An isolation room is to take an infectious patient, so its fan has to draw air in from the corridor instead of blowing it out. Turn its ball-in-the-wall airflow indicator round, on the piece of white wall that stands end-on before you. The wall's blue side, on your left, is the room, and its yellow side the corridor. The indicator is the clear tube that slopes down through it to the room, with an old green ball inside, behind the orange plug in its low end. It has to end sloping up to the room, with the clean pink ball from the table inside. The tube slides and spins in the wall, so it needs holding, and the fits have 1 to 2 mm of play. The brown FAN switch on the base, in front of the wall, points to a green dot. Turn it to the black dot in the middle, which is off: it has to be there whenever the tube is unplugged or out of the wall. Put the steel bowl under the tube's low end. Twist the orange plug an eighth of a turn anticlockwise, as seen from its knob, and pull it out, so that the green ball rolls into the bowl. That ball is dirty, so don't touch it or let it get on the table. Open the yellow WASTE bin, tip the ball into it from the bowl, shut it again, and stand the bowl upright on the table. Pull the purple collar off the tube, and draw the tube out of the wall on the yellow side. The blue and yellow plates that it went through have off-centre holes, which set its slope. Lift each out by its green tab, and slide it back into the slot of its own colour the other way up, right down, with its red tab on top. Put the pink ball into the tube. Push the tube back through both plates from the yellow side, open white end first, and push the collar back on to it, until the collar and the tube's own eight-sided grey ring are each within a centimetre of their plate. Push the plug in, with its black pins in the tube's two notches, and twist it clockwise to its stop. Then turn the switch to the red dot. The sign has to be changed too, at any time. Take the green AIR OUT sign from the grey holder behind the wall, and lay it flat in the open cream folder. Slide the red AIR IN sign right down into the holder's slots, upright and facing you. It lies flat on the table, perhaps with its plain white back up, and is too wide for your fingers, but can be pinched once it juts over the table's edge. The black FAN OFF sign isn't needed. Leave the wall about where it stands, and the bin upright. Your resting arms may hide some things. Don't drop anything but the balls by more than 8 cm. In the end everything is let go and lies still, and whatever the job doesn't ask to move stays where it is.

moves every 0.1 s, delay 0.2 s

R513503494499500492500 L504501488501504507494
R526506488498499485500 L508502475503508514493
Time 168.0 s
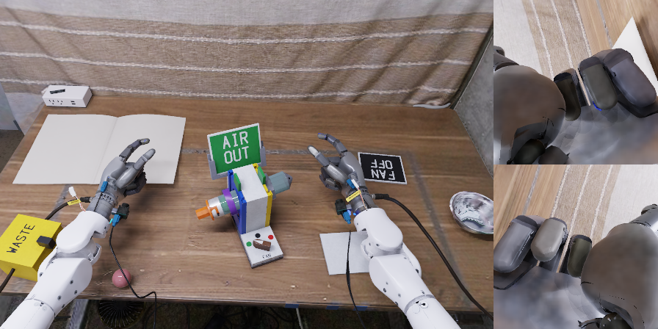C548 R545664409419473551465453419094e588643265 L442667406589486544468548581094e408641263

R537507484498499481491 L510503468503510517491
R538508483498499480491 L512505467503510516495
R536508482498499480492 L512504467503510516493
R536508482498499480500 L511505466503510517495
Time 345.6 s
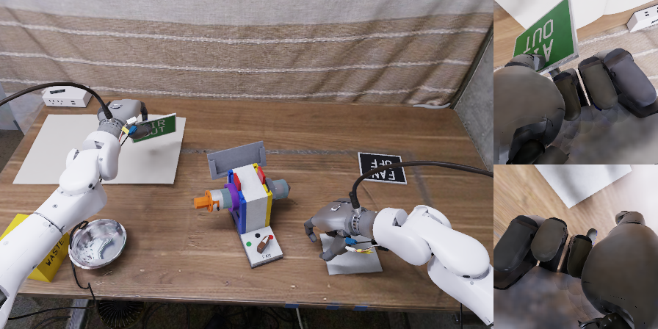C548 R548692355481597486521491403035e611628251 L430667433512586549458459581003e405626286

R514500513497507504500 L478518504506499503500
R515500514496509505500 L476518507509499503500
R520501517496510505500 L469524508509498504500
R513499512498507504500 L480518505504499503500
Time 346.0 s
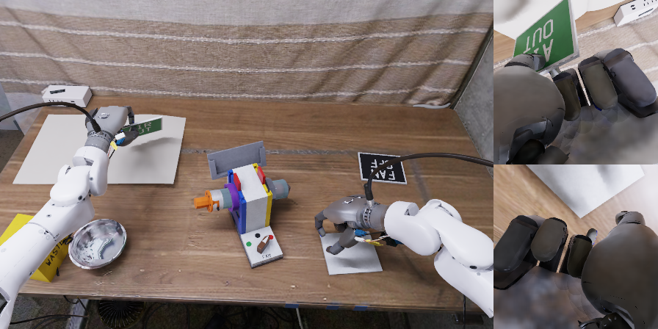C548 R553692358474595484513487402035e611628252 L421671435507581558459449576003e406627287

R514500513497508504500 L492518502501500501500
R516501515495509506500 L498516502
R519501517495510506500 L499520501500500500500
R511499512498506503500 L499513500
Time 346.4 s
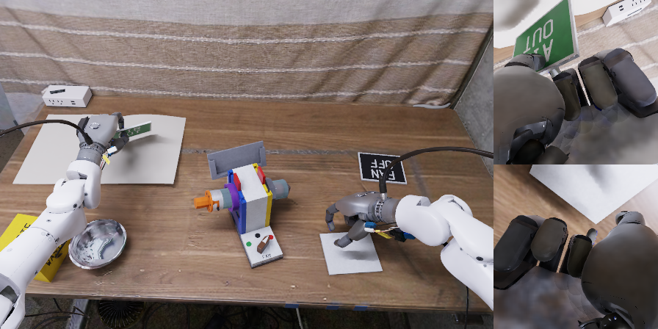C548 R559693363466592482503482402035e610629254 L415678436505578563460444573003e410627290

R508499509499504502500 L502505500
R507499509498504503500 L503501500
R509500509497505503500 L503500501
R507499508498504503500 L503501500
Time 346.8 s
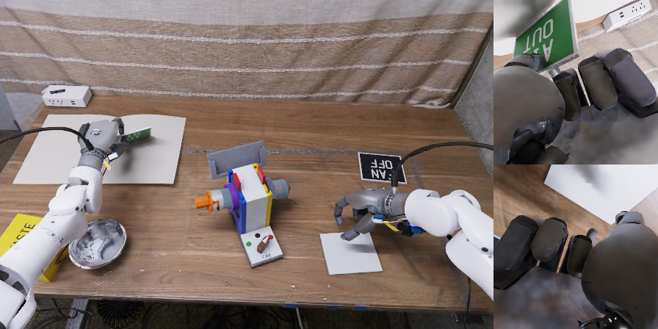C548 R564693367460590481495478403035e609629257 L414681436504578563460444572003e413627292

R505500506499504502500 L503501500
R505500506499504502500 L503501500
R505500506498503502500 L503501500
R506499506498503502500
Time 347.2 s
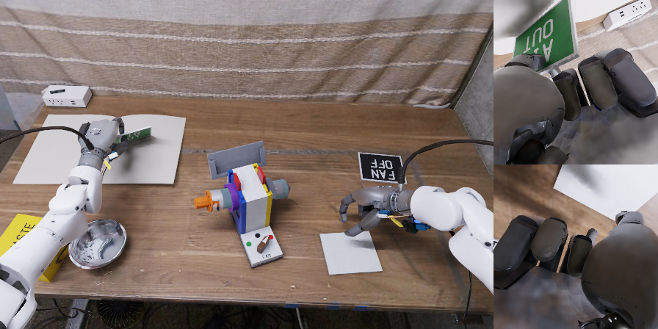C548 R566694369457589481491475403035e608630259 L414681436504578563460444572003e413626293

R503499505
R500499502
hold
hold
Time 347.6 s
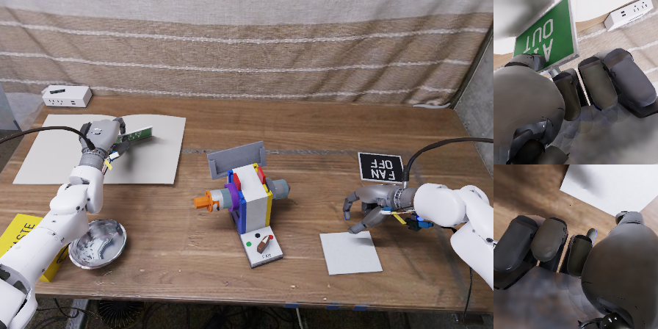C548 R568694371456588481489474404035e608630260 L415681436504578563460444573003e413626293

R498513500 L497500502499500499540
R497527499 L494500505497500498540
R498530496 L496508500492500497525
R498525495 L501517493489500495500
